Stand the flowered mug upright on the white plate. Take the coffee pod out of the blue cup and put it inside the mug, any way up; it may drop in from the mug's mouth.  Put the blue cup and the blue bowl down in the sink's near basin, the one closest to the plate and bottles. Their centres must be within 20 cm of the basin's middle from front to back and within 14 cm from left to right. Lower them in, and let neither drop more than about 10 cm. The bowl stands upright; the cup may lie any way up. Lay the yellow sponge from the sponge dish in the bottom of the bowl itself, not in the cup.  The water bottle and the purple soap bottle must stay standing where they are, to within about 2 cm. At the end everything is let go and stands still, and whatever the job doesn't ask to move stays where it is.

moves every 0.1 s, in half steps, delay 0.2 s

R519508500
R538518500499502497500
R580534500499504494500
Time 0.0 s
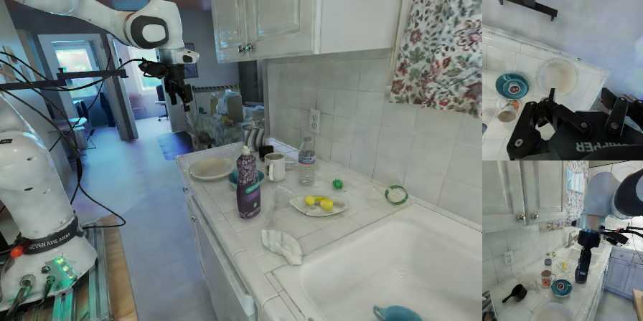C523 R438540479493598521432480571088e367457374

R618548500498504492500
R655558497497504489500
R679564500497506486500
R691568503496506483481
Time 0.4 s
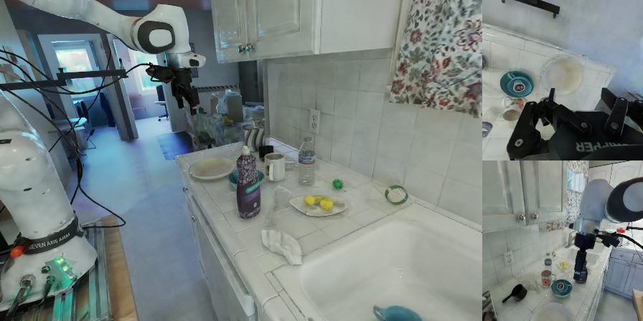C523 R450546477496598520434482573088e372457378

R692570505494508482481
R686578514494508482467
R683582519495508481477
R679592526495508481470
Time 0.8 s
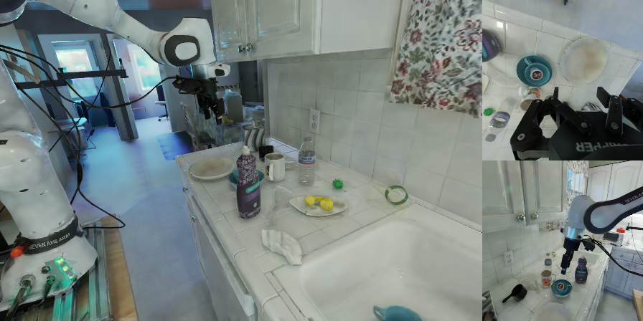C523 R475557475505598518437489577066e386460387

R677600529497510482480
R669606534496510483480
R666610536498510485487
R644600537498510487500
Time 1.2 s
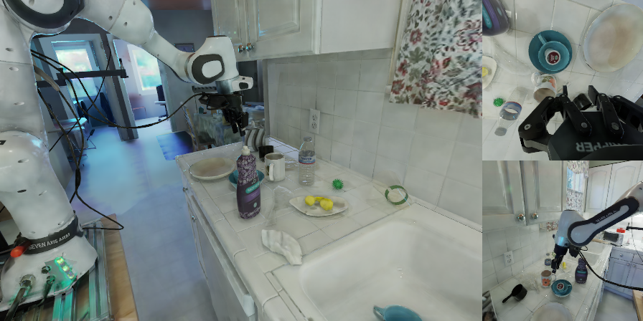C523 R498572477514598516439496579035e401467397

R623590536500508488500
R592570531500506493500
R566554526500504493500
R545528518499504494500
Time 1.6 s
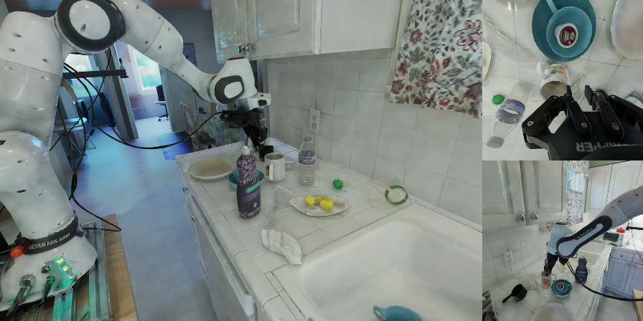C523 R514587480519597515442499581032e413477405

R532510513500504496500
R525498509
R520492505
R518492504
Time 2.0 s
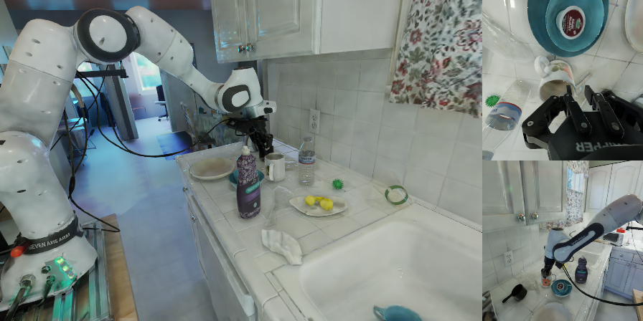C523 R518592482519597514442500581032e418482408

R517494503
R515498502
R511500502
R506502501
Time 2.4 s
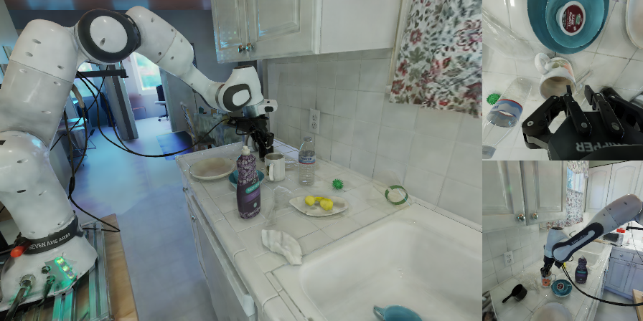C523 R519591483521597515443500582032e418482408

hold
hold
hold
hold
